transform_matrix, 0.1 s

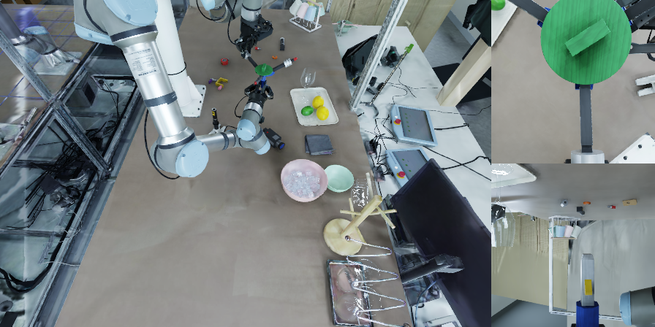R 463 -167 269, 20 98 2, -98 20 0, 20. L 381 -81 361, -11 12 -99, -70 -72 -1, 29. Camera 439 -1150 1009, -3 58 -82, 100 6 0
right matrix: 0.006 -0.979 0.203 0.463 0.023 0.203 0.979 -0.167 -1.000 -0.001 0.023 0.269; gripper: 0.020
left matrix: 0.710 -0.696 -0.105 0.381 -0.686 -0.718 0.120 -0.081 -0.159 -0.013 -0.987 0.361; gripper: 0.029

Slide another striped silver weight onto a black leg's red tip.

right gripper: 0.000
left matrix: 0.710 -0.697 -0.105 0.386 -0.686 -0.717 0.121 -0.085 -0.159 -0.014 -0.987 0.358; gripper: 0.000
